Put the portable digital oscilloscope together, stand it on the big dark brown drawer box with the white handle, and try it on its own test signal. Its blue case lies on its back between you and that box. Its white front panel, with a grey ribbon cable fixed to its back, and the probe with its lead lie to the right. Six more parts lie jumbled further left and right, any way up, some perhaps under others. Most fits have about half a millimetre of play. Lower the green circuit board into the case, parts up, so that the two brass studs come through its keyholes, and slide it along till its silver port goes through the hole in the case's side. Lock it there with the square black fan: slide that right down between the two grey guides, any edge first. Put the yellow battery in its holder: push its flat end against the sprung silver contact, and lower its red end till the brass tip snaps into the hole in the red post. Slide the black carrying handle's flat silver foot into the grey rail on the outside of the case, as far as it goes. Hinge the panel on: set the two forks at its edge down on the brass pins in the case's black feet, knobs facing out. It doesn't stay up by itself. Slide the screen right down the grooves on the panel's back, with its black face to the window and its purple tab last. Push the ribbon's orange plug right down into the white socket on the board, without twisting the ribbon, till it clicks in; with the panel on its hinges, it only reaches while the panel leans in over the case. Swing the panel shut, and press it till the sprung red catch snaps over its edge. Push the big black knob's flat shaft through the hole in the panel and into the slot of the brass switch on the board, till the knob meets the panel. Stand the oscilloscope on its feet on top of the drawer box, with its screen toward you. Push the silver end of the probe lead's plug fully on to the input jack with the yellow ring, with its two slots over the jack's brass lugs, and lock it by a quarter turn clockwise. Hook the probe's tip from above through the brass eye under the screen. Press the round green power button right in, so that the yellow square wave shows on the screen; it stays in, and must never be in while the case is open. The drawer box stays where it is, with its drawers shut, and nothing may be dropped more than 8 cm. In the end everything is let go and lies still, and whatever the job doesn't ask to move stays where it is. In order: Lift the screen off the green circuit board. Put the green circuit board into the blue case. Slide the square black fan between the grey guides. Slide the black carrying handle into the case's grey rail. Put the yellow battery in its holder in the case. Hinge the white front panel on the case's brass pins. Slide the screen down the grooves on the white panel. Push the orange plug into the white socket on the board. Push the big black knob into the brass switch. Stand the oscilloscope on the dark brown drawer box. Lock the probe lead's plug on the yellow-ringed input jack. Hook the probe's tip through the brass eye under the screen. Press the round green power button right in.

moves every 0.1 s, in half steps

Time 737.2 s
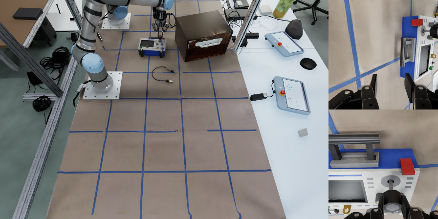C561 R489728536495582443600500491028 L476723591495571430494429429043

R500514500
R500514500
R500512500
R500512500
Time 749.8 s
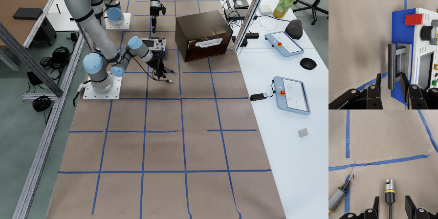C561 R498735445557582491485500401040 L474737562494570429494429430031

L497522466
L497522468
L496518474
L496518476
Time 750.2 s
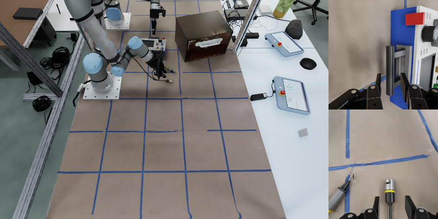C561 R498735445557582491485500401040 L474739559494570429494429430031

L497518478
L497518480
L497516482
L497516484
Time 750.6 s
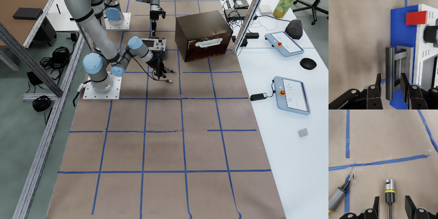C561 R498735445557582491485500401040 L474741557494570429494429430031

L497514484
L498514486
L498512486
L498512488
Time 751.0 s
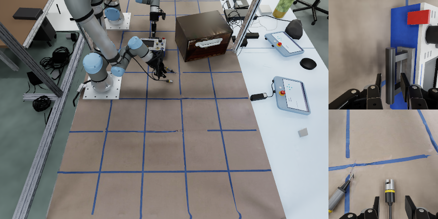C561 R498735445557582491485500401040 L474743555494570429494429430031

L496510490
L496510490
L496508490
L499508492
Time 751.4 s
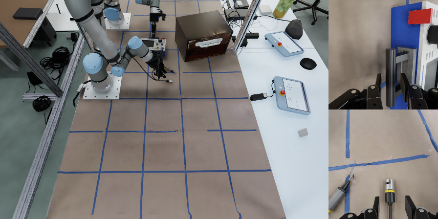C561 R498735445557582491485500401040 L474744554494570429494429430031

L499508492
L499506492
L499506492
L497506492
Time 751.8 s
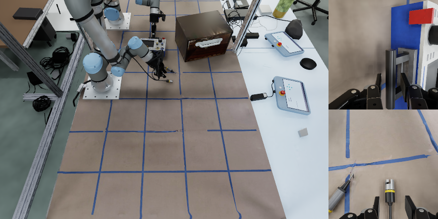C561 R498735445557582491485500401040 L474745553494570429494429430031

L497506494
L497506494
L497506494
L499506494
